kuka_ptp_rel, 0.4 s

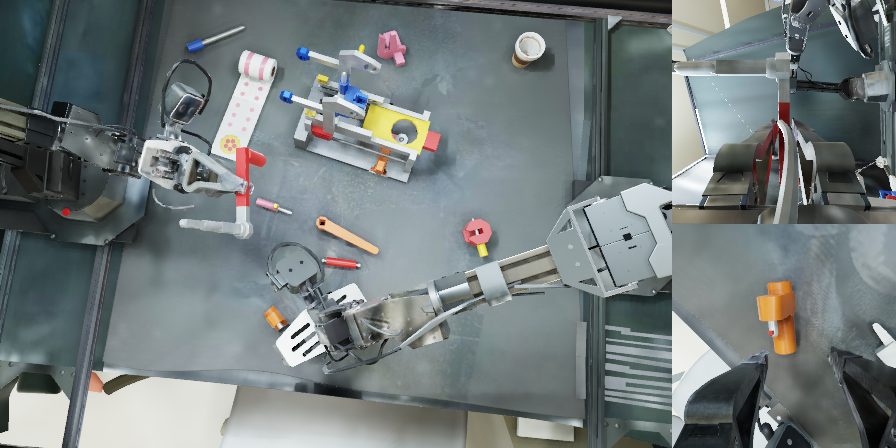R joints 22 33 -12 -10 46 79, -209 72 54, -4 40 -92, 63 -70 -33, 47. L joints 7 -17 79 17 -81 -86, -33 157 254, -18 -94 30, 14 -33 -93, 9. Camera -196 22 919, 19 1 -98, 9 -100 1

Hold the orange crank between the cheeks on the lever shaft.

R: PTP_REL {A1 0.55, A2 3.72, A3 -5.56, A4 -0.09, A5 5.18, A6 -1.80}
R: GRIP(47.5)
L: PTP_REL {A1 0.12, A2 -0.07, A3 -0.03, A4 0.12, A5 0.09, A6 -0.08}
L: GRIP(0.0)
